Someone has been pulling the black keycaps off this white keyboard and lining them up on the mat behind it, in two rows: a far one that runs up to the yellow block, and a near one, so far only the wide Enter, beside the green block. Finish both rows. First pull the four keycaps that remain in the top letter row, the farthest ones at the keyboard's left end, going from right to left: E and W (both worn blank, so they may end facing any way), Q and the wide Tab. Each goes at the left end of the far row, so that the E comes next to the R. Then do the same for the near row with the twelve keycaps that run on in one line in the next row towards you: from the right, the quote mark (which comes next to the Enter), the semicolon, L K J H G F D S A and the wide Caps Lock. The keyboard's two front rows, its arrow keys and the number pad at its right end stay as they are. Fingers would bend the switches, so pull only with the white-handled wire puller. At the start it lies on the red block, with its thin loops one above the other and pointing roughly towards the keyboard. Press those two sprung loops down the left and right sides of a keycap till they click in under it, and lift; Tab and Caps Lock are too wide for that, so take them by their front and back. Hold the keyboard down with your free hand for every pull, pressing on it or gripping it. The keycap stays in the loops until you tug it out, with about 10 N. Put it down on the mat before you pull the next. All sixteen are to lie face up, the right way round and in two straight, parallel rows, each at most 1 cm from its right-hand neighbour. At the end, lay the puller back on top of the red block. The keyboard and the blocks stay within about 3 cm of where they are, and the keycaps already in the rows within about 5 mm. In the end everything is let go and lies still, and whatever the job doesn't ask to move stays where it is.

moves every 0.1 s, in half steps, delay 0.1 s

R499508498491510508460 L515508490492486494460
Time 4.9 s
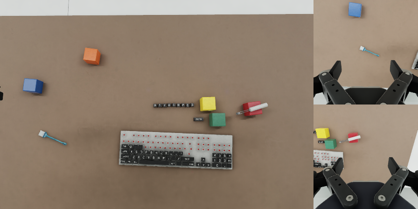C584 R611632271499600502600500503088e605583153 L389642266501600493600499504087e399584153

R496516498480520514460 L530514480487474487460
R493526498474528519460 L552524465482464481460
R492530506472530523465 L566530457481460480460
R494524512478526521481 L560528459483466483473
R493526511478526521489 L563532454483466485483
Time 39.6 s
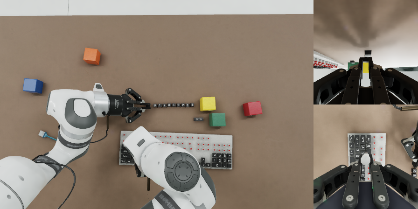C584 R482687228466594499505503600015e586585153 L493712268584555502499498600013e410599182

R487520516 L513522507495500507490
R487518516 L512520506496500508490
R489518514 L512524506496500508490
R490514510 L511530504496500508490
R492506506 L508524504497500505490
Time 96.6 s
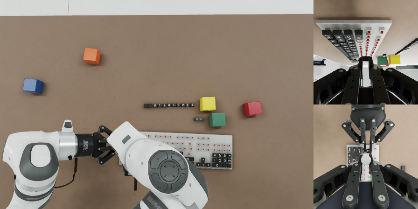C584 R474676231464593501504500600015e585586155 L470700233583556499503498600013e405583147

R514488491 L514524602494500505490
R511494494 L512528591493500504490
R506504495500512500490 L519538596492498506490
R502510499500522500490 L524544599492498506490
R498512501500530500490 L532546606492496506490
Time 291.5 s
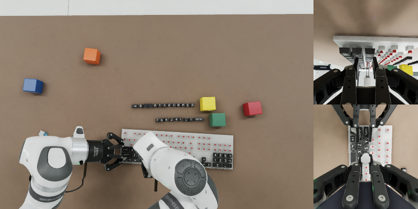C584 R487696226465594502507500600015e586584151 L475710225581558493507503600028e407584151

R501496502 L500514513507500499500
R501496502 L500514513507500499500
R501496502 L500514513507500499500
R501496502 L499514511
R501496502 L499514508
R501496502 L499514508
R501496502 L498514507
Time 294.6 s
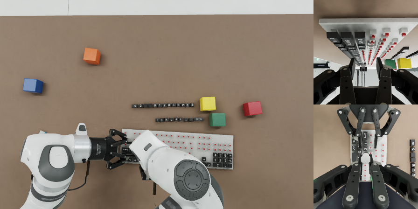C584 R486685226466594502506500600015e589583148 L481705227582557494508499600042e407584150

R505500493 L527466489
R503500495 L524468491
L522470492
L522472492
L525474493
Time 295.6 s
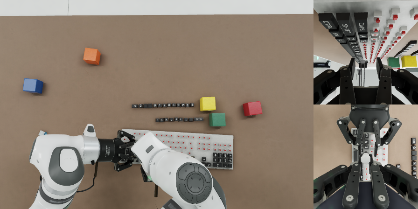C584 R487685225466594502506500600015e590583147 L487703226582557493509499600042e408583149

L505476496
L503478495
L502480493
L499488493
L495496491
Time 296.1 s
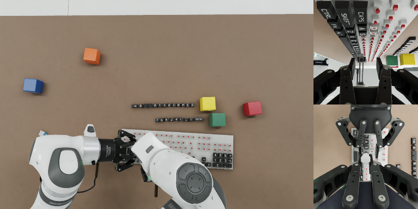C584 R487685225466594502506500600015e590583147 L488700227582557494507500600042e408583147

L492504491
L494508492
L496506495
hold
hold
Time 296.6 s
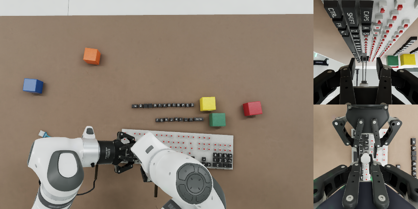C584 R487685225466594502506500600015e589583147 L487701225582558494506501600042e408583145

hold
hold
L500500503502502499460
L500500503502502499460
L500500503502502499460
L500500503502502499476
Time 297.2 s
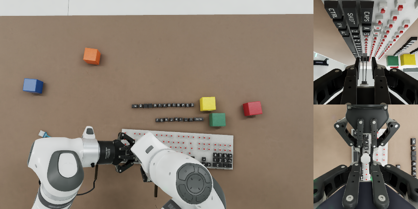C584 R487685225466594502506500600015e589583147 L487701225582558494506501600013e408583145

L500500503502502499486
L500500503502502499486
L500500503502502499486
hold
hold
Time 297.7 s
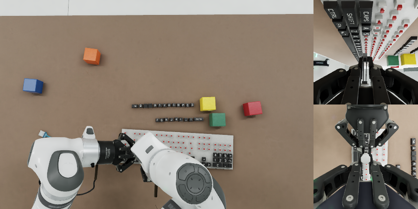C584 R487685225466594502506500600015e589583147 L487701225582558494507499600013e408583145

hold
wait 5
R500480500 L501506502
R500460500 L501514502
R500438500 L501522502
R503422500 L501530502
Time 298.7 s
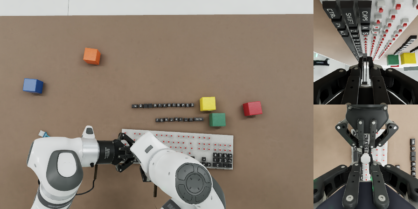C584 R487684226466594502506500600015e590583147 L487700225582557494508499600013e408583146

R500426500 L484534503
R500434497 L468538502
R509456492 L459526523498496504490
R515476490 L456510538498496504490
R517484489 L474504560498496504490
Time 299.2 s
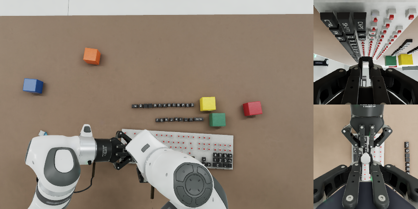C584 R485676227465594502507500600015e590582146 L483702229583556496505499600013e408583149

R517486489 L496504578
R516486492 L514510581
R515488493 L533526584494498502490
R512494496 L544540585493496504490
R510500497 L547546580492496506490
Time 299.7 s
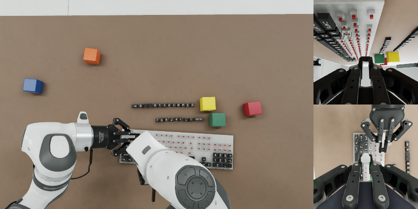C584 R486674226466594502506500600015e591582145 L484700242583555499504496600013e408586157

R500520500 L558558571492494506490
R490534503 L567566564492494506490
R484536505 L563560549494496508490
R472548510 L553556534494494505490
R465558511 L542546523494494505490
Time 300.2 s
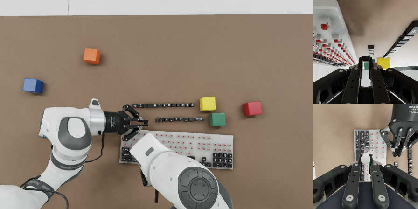C584 R488676225467594501507501600015e592582144 L491708252583556499503497600013e410591169

R460562512 L533538515495492504490
R460560512 L527530511495492504490
R463552512 L522522508497494503490
R466542512 L518516506498494504490
R470536511 L517514505498494504490
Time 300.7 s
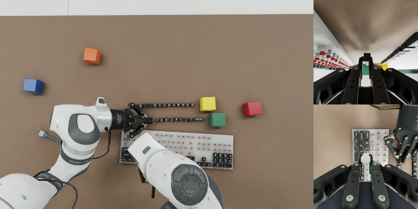C584 R486685225467594502507501600015e589583147 L494713254583556499502499600013e411594175

R472532510 L517512505498496504490
R472530507 L515512503
R474524506 L515512503
R474518506 L514510501
R475516507 L511514501
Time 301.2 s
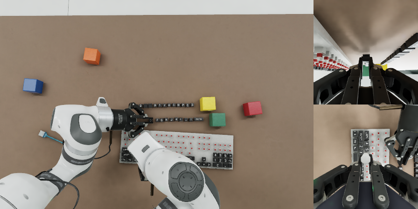C584 R485688225467595502507501600015e587584149 L496714254582557500501499600013e412595175

R475514507 L505516503
R475514507 L500512503
R475514507 L498506504
R477512506
R481508505
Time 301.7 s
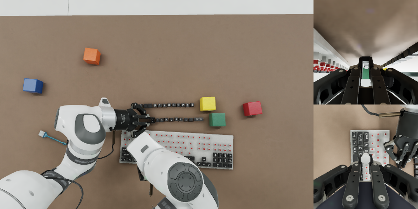C584 R484690226467594503507500600015e586584150 L497716254582558500500500600013e412596176

R485502504
R490496503
R494494502
R497494500
R500498497
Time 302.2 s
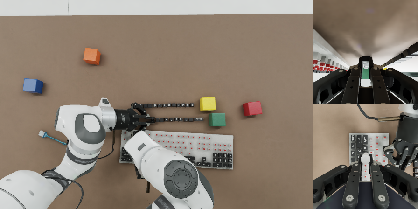C584 R482690227466594503507500600015e585585151 L497716255582557500500500600013e412596177

R502500496
R503500495
R505500496
R505500496
R505500496
R505500496
R504500499
R504500499
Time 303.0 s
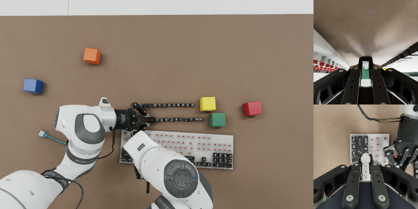C584 R482690226466594502506500600015e585585151 L497716255582558500500500600013e412596177

hold
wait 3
L500498497500500500514
L500496497500500500514
L500494497500500500514
L500490497500500500506
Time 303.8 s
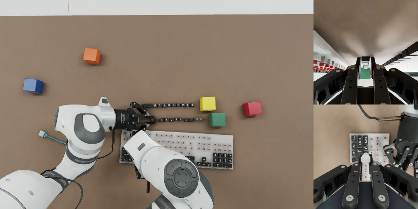C584 R482690226466594502506500600015e585585151 L496716255582558501500500600027e412596177

R502502499 L500480497
R502506499 L500468497
R502508499 L480448488
R500510500 L460430479502504499500
R498508501 L460436473500506500500
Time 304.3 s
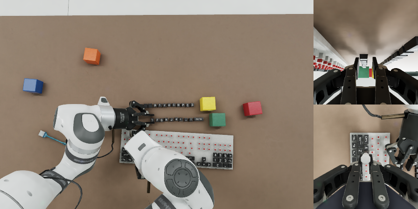C584 R483691226466594501506501600015e585585151 L495713257582557502498500600027e412594175

R497506503 L441444450501508502500
R497504503 L430454433500508503500
R495502504 L419460419500508503500
R495502504 L433466428500508503500
R495502504 L431472422500508503500
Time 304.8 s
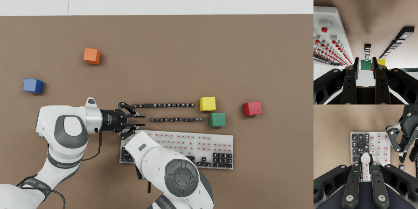C584 R483691226466594501506501600015e585585151 L485706252583556500499500600027e408590167

R497502503 L432478416503510503500
R497502503 L425482409503510503500
L438482421504510502500
L449488418504510502500
L459492418506510501500
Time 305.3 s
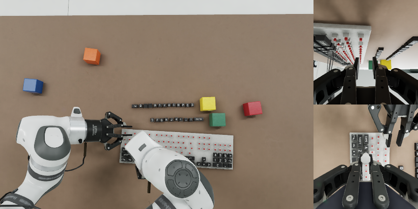C584 R483691226466594502506500600015e585585151 L475705243582557499500502600027e406586159

L466498417506510501500
L467498421506510501500
L470494432506510501500
L478488448506508501500
R498502501 L489490455507508499500
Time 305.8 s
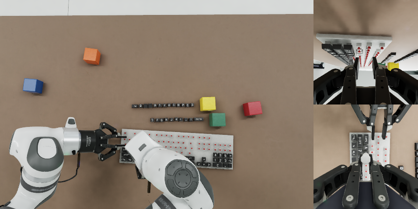C584 R483692226466594502506500600015e585585151 L470707234582558497502502600027e405584154

R498504501 L496492460507508499500
R498506501 L501496460506508498500
R498506501 L505496462504508499500
R499506498 L508496462506508498500
R499506498 L512498461506508498500
